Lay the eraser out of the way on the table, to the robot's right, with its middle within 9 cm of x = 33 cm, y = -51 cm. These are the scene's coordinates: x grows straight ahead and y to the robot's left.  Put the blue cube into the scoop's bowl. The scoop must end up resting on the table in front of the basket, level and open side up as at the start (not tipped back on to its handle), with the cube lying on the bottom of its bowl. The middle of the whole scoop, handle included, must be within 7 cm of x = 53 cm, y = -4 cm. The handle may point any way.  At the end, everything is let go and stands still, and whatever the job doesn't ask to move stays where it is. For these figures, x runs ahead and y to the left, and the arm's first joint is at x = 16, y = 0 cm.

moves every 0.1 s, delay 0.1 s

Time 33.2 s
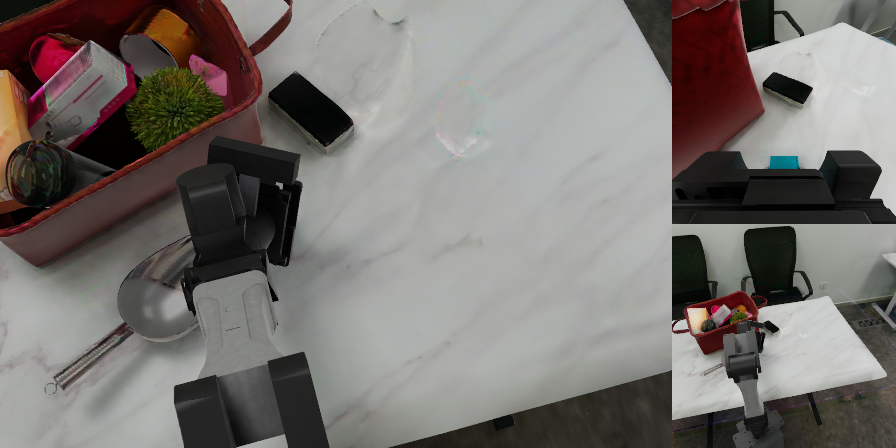C568 R481733346521570569596498474036

R500498501
hold
hold
hold
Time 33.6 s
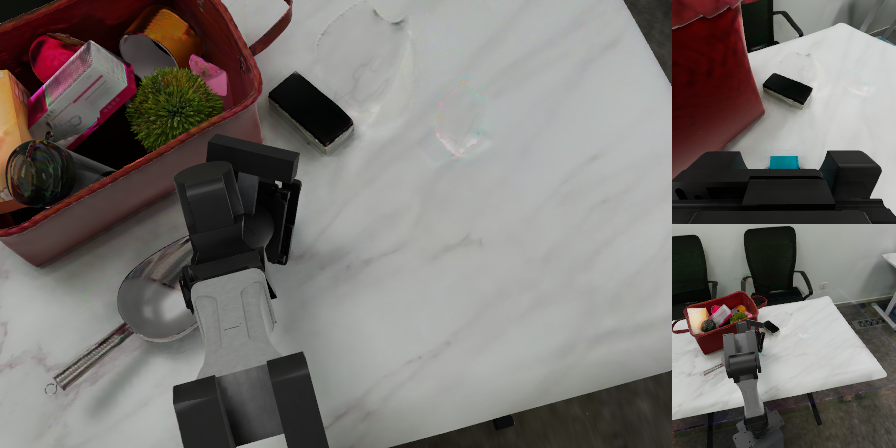C568 R480733346521570568596498473036

R502492501
R504485501
R503472500501497500490
R502462497501493500490
R493459492502484500490
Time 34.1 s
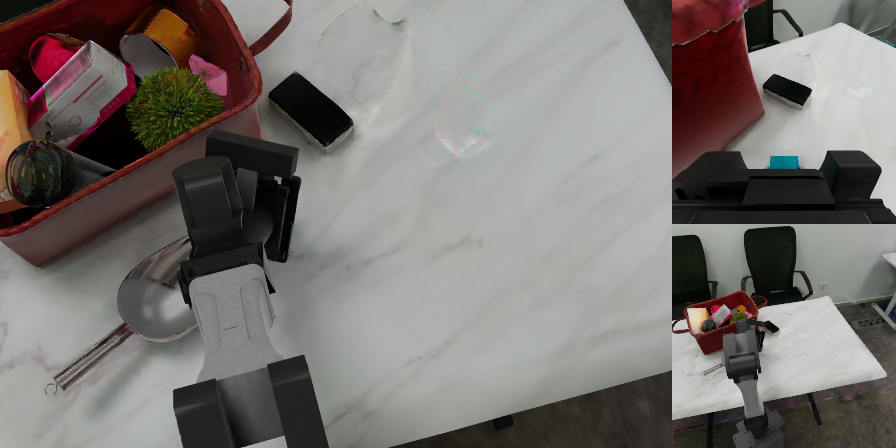C568 R480730346521571568596497473036

R485463487502476500490
R473475478500464500490
R464484470498455499490
R456494462497448498490
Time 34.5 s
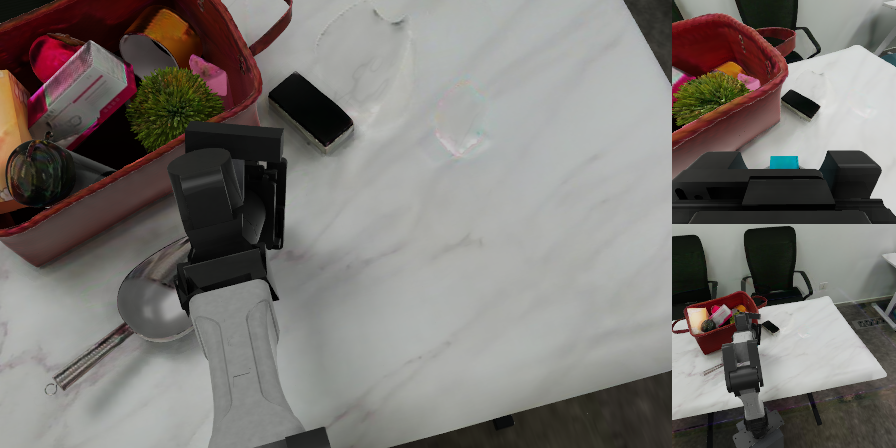C568 R475717344505567574600499494036

R451500458496443498490
R453502460497445498490
R453502461498447499490
R462502466499457499490
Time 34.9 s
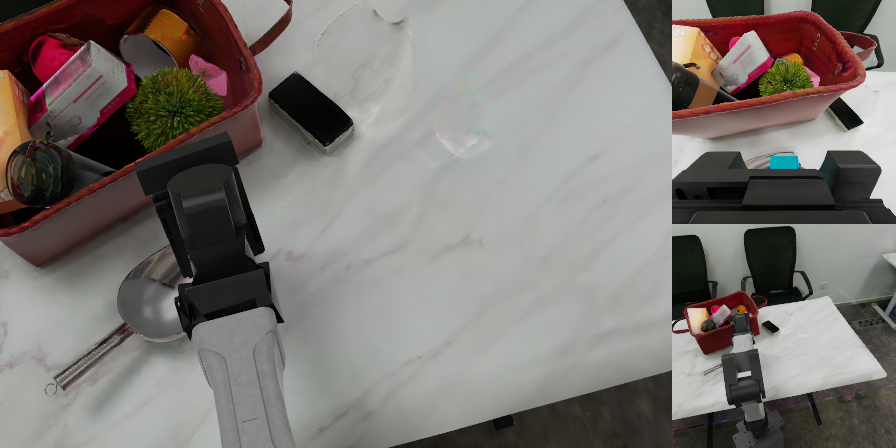C568 R463715335472569566591499540036

R471501472500466500490
R482499480501478500490
R490497487501486501490
R494496492502491501490
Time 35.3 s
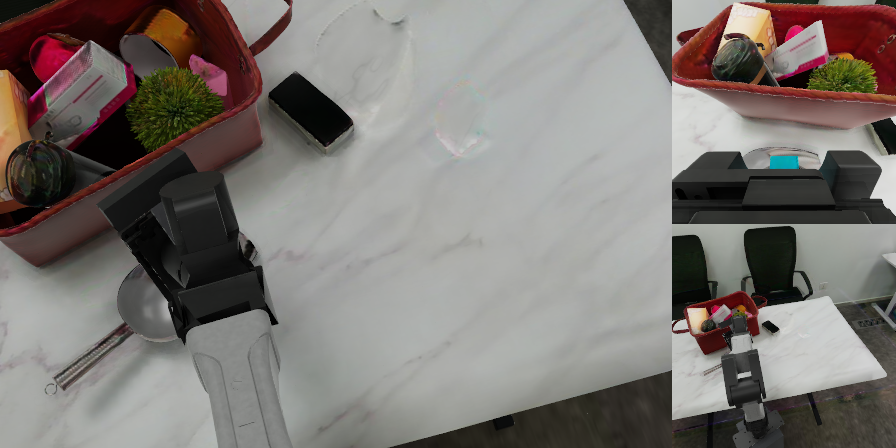C568 R456716328455571554576500565036

R496495494502494501490
R497495496502495501490
R497495496502496501490
R498496497502497501490
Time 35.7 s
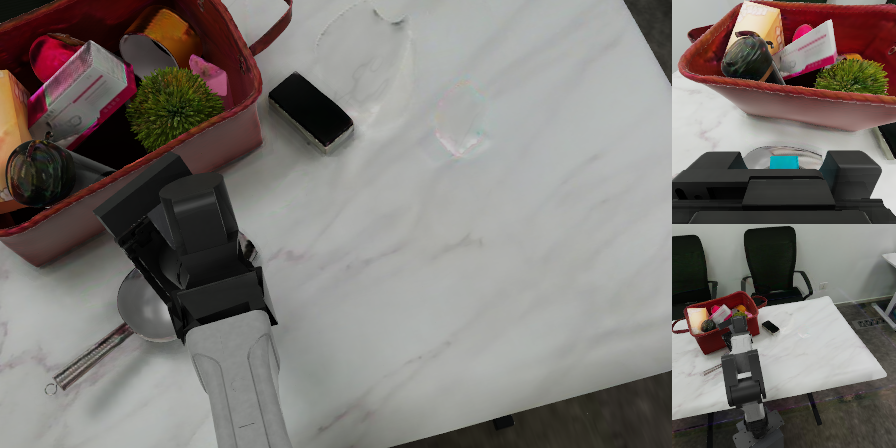C568 R455716326452571552573500568036

R499497498
hold
R501503498
R501504499
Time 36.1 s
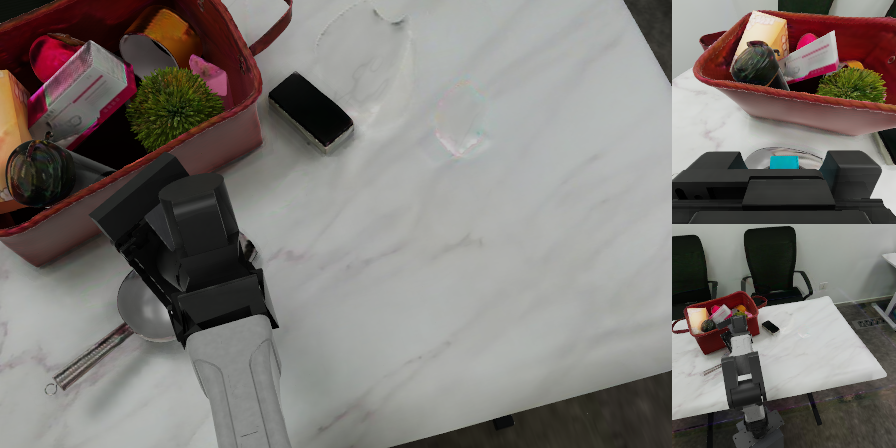C568 R454714326450569552572499570036

R501504499
R501503499
R501502500
hold
